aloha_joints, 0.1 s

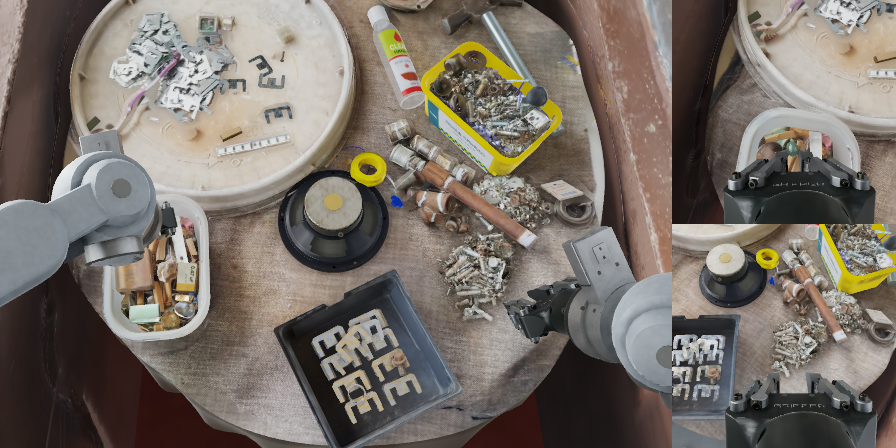R joints 13 15 -82 134 109 -29 47, 349 -209 136, 40 15 -91, 34 -94 0, 30. L joints -5 -38 71 -95 -137 20 -56, 515 241 50, 29 5 -95, 15 -99 0, 13. Camera 98 35 1024, 38 -4 -92, -10 -99 0
[-0.086, -0.660, 1.246, -1.662, -2.385, 0.355, -0.986, 0.13, 0.230, 0.268, -1.428, 2.344, 1.908, -0.509, 0.820, 0.30]

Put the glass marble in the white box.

[-0.086, -0.660, 1.245, -1.660, -2.385, 0.357, -0.985, 0.26, 0.230, 0.268, -1.428, 2.344, 1.908, -0.509, 0.820, 0.30]
